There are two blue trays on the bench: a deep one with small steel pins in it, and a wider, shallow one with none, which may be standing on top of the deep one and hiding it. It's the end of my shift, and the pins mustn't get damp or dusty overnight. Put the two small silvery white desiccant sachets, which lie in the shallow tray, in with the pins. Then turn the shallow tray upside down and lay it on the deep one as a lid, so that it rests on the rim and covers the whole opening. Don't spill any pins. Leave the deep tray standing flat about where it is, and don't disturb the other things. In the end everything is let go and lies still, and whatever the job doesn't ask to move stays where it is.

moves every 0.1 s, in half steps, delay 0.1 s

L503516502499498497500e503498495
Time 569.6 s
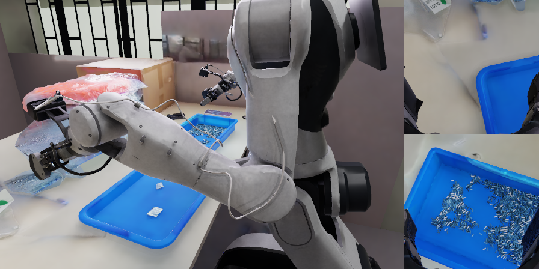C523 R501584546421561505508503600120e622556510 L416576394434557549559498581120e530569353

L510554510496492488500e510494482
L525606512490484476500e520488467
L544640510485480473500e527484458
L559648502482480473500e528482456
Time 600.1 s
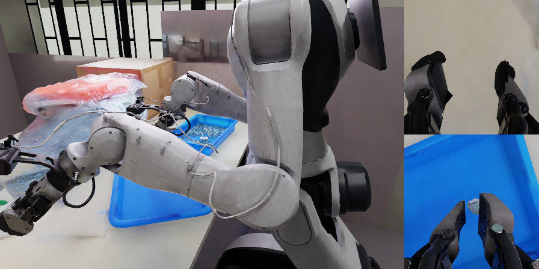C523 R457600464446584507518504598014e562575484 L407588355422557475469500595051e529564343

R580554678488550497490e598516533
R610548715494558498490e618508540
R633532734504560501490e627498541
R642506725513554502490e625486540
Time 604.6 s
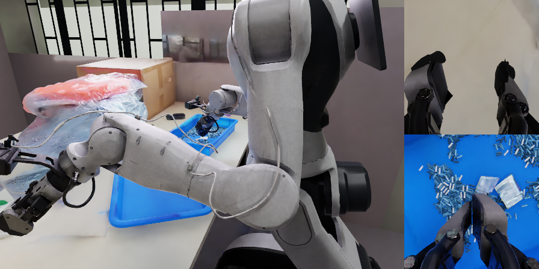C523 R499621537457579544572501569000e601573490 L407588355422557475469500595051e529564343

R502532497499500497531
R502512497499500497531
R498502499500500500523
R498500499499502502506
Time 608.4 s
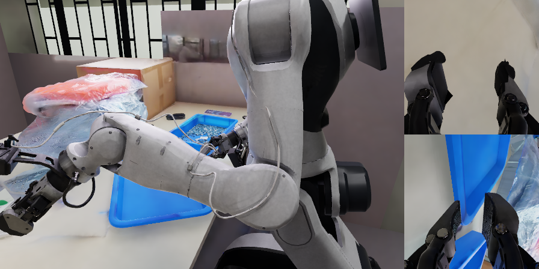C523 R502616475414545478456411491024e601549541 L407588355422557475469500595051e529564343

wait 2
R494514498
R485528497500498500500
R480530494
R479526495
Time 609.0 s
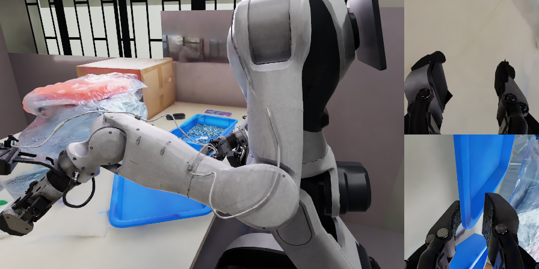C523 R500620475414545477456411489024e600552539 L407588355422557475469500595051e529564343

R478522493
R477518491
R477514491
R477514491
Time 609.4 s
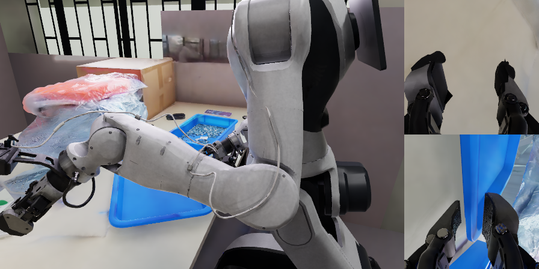C523 R495624474414545477456411490024e598555537 L407588355422557475469500595051e529564343

R485510494500498500476
R495504497499498502476
R498500499500500500485
R501500498498500499485
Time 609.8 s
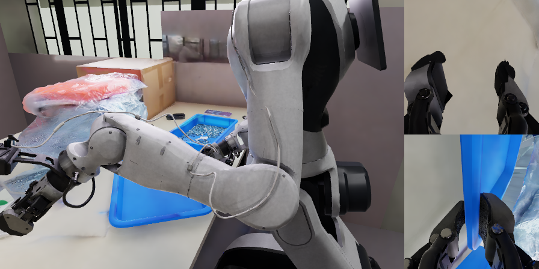C523 R494625473414545477456411490015e597557536 L407588355422557475469500595051e529564343

R501500498498500499485
R499484497497500508490
R498466499496500517490
R498454499495500521490
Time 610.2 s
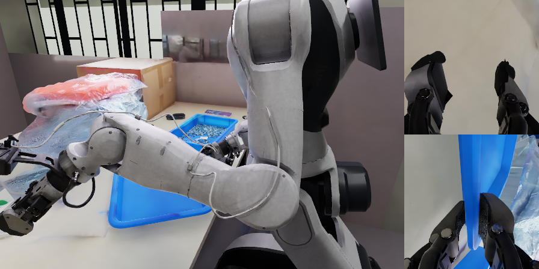C523 R493622473411539476462408491013e597557536 L407588355422557475469500595051e529564343

R495446497494500523490
R489444495495500525488
R485444497495500525489
R491470499495500514491
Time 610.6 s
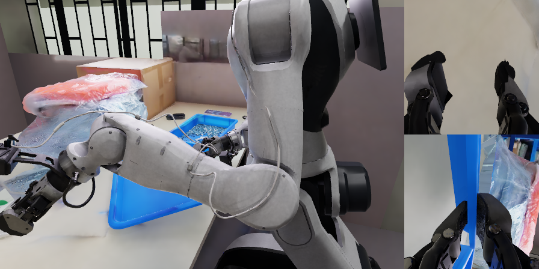C523 R491611472406522474479402494008e598556536 L407588355422557475469500595051e529564343

R496490499498502503492
R498498499499502502492
hold
hold
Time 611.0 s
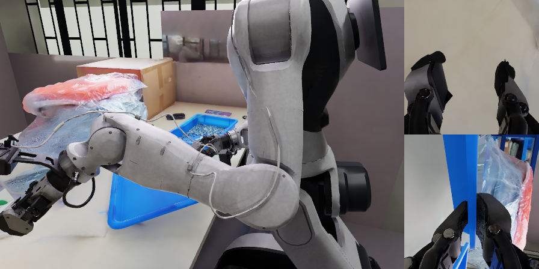C523 R491610472405520475481402495008e598556536 L407588355422557475469500595051e529564343

hold
hold
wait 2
R500484486486504495492
R502472472472508491492
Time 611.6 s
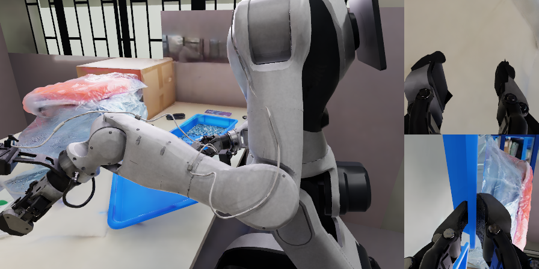C523 R491609472405520476479402499008e598557535 L407588355422557475469500595051e529564343

R505468465467510492492
R507472468465512491492
R507478478464512492492
R507482486465512495492
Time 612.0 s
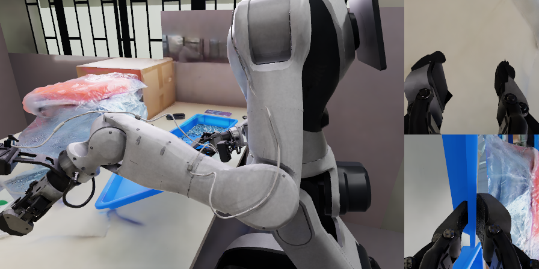C523 R491603467404520479475407525008e600558533 L407588355422557475469500595051e529564343

R505488496466512496492
R503490502463512497492
R503492514465512498492
R502492518465512498492
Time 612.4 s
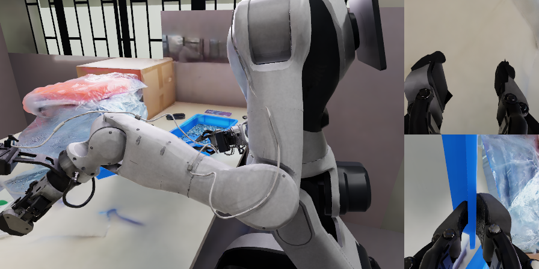C523 R492600468403517484477417551008e602558531 L407588355422557475469500595051e529564343

R503492524465510498492
R504492529465508498492
R506492533467508499492
R506492533467508499492
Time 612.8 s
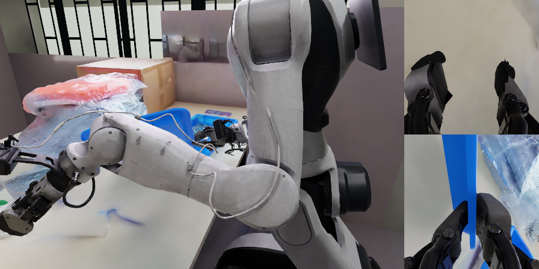C523 R492598474402514487481435573008e603556533 L407588355422557475469500595051e529564343

R510490531465508498492
R512490532465508498492e527480504
R516490530465508498492e533480498
R520490531465508498492
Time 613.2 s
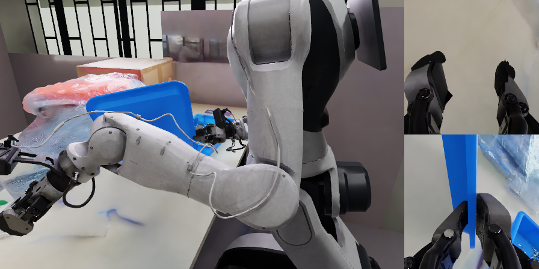C523 R494596481401512490486457589008e606552535 L407588355422557475469500595051e529564343

R521490529465508498492
R522490527465508498492
R526492525463508497492
R529492522465510498492e535476495
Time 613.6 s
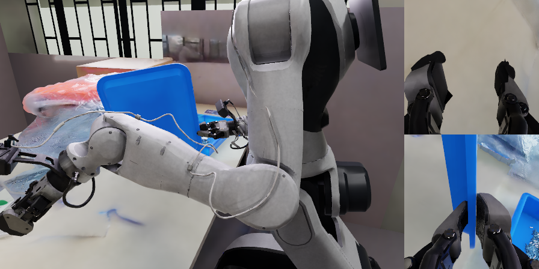C523 R498595487401512494492483598008e612548535 L407588355422557475469500595051e529564343

R530494520466510496492e536478490
R531496521465512495492
R531498521465512498492
R533500520467512499492
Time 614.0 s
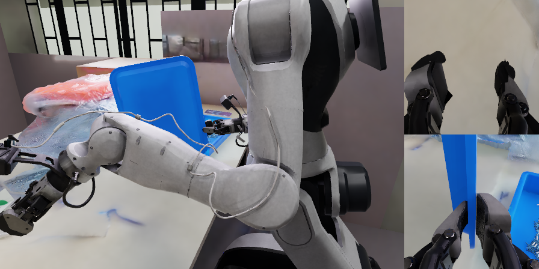C523 R504595492401514500501509600008e617543534 L407588355422557475469500595051e529564343

R532502517467512499492
R532504517465514498492
R530508516465514498492
R530510516467514499492
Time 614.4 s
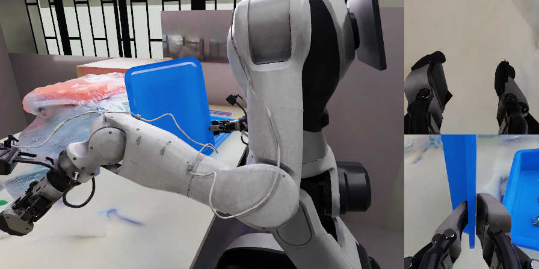C523 R511596496402516507512537592008e622540533 L407588355422557475469500595051e529564343

R529512515466514501492
R528514516467516502492
R523518516467516502492
R520518516466514504492
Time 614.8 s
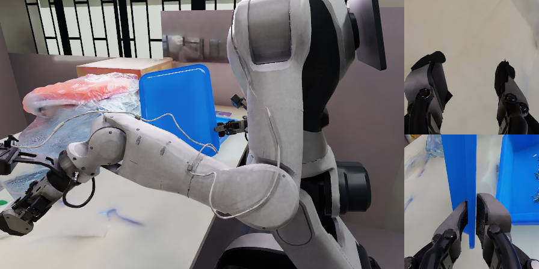C523 R516599499402517513521556580008e624539531 L407588355422557475469500595051e529564343

R518520517468514505492
R515520517468516505492
R512520518467516506492
R509518518467514509492
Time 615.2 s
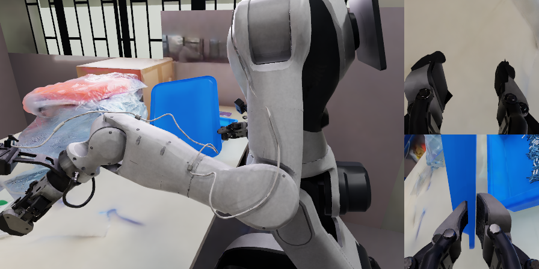C523 R519604502403518519526575560008e626540527 L407588355422557475469500595051e529564343

R504516519467514509492
R498512521468514512492
R494506523469514513492
R494506523469514513492
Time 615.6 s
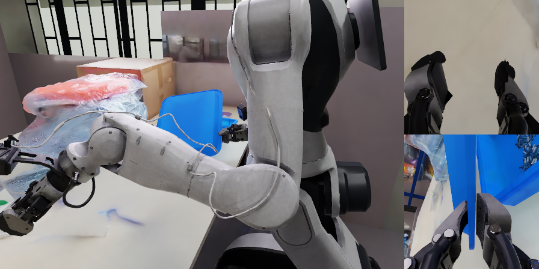C523 R520607506404517524525589537008e627541525 L407588355422557475469500595051e529564343

R494496523468514515492
R496490524470514516492
R501474527473518515492
R507464529473522515492
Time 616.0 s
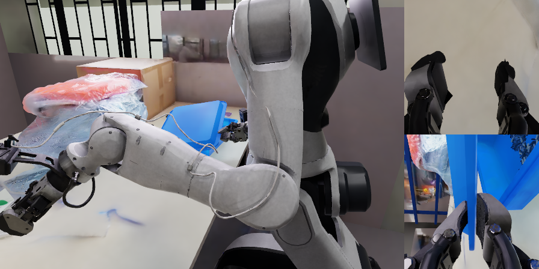C523 R520606510406514532519597513008e628542524 L407588355422557475469500595051e529564343

R520448528478524514492
R528444526483524510492
R531448521487522508492
R530452516491518506492e525470488
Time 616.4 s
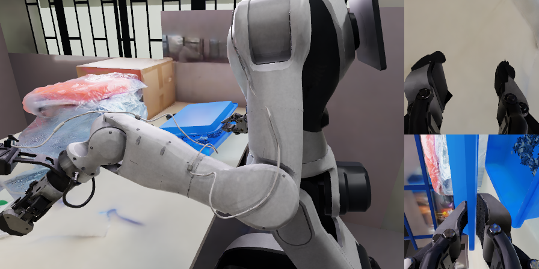C523 R525596516412512546512599497008e630538523 L407588355422557475469500595051e529564343

R517472507495510504492e517480490
R505490503
R499496502
R499496502
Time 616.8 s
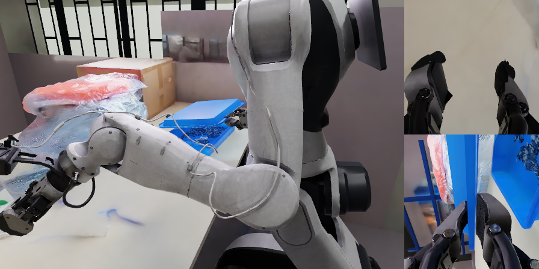C523 R527593517414512549511599495008e633535522 L407588355422557475469500595051e529564343

R499496502
R499496502
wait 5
R491520499500502500492
R485540497501504498492
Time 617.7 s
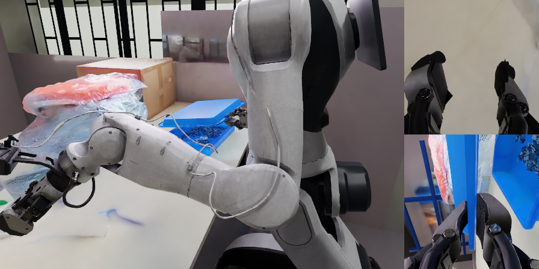C523 R526594517414511550510599495008e632537520 L407588355422557475469500595051e529564343

R483552496501506498492
R483550496500506500492
R489546498
R497542498
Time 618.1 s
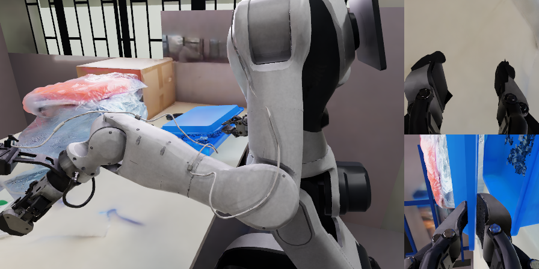C523 R523603517416511553510599495008e630545515 L407588355422557475469500595051e529564343

R502542497
R505540496
R506536495
R505528493
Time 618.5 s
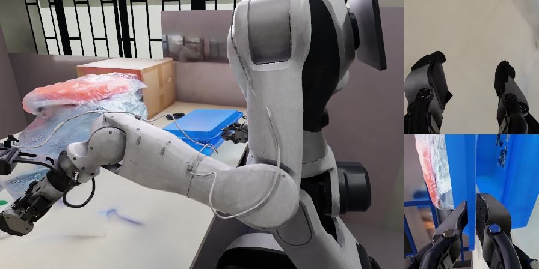C523 R524610517416511553510599495008e628549512 L407588355422557475469500595051e529564343

R503524495
R503522495
R503520495
R503520495
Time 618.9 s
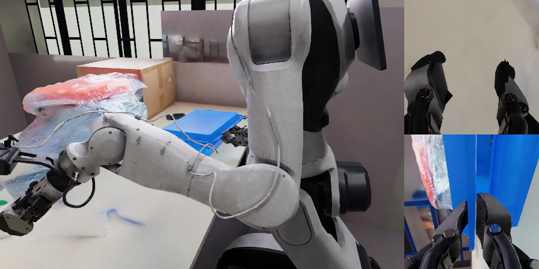C523 R524613517416510553509599495008e627550511 L407588355422557475469500595051e529564343

R503520495
R503518495
R502518497
R502516497
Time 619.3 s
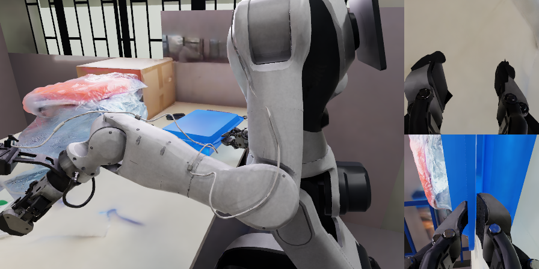C523 R524615516416510553509599495008e627551510 L407588355422557475469500595051e529564343

R502510497
R504508498
R504508498
R504508498
R504506498
R502506497
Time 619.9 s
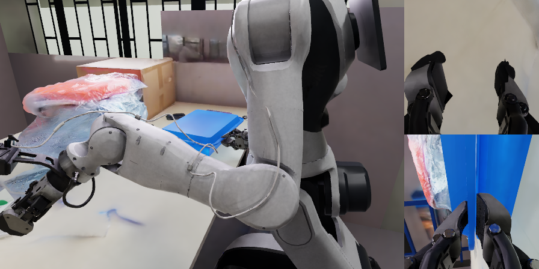C523 R524616516416511553510599495008e626552510 L407588355422557475469500595051e529564343

R501504498
hold
hold
hold
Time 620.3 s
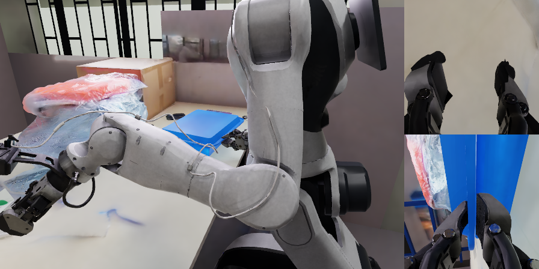C523 R524616516416511553510599495008e626552510 L407588355422557475469500595051e529564343

R500500500500500500514
R500500500500500500509
R500500500500500500506
hold
hold
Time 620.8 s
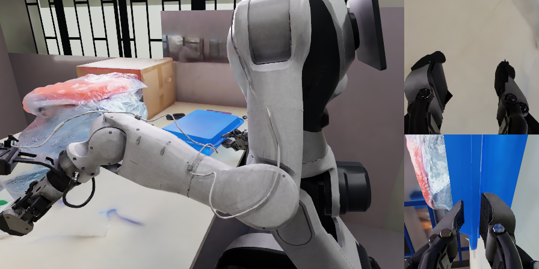C523 R524616516416512553510599495017e627551510 L407588355422557475469500595051e529564343

hold
R515496489
R531494480
R539482475498500499540
R537468477498500499540
R534456479498500499531
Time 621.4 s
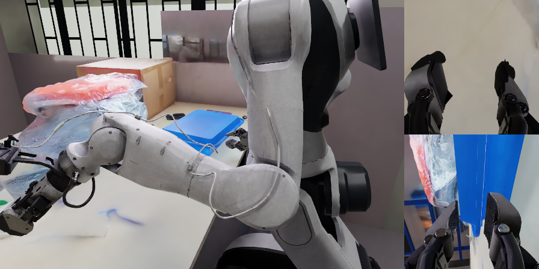C523 R530612512416511553510599495048e630548509 L407588355422557475469500595051e529564343

R532452481498500499512
R528452483
R527456485
R516474491
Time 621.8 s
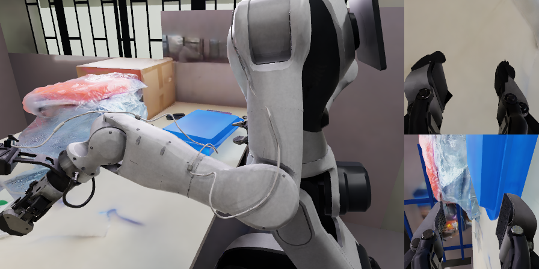C523 R536603508416512553510599494059e635541510 L407588355422557475469500595051e529564343

R507492497
hold
hold
hold
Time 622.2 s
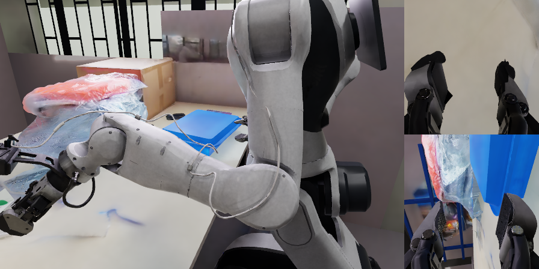C523 R537602508416512553511599494059e636539510 L407588355422557475469500595051e529564343

hold
hold
hold
hold
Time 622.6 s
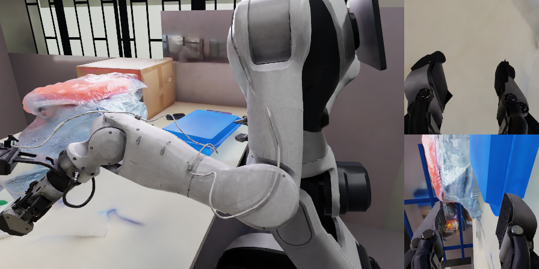C523 R537602508416512553511599494059e636539510 L407588355422557475469500595051e529564343

hold
hold
hold
hold
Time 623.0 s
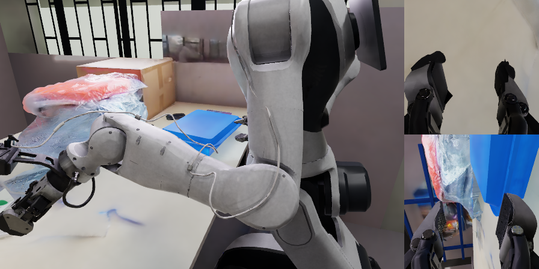C523 R537602508416512553511599494059e636539510 L407588355422557475469500595051e529564343

hold
hold
hold
hold
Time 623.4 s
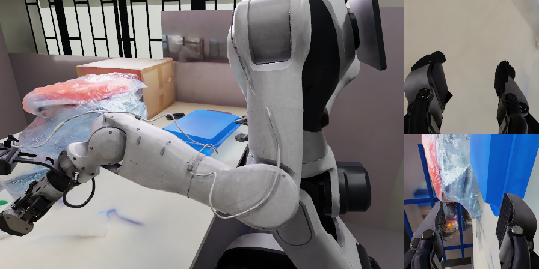C523 R537602508416512553511599494059e636539510 L407588355422557475469500595051e529564343

done
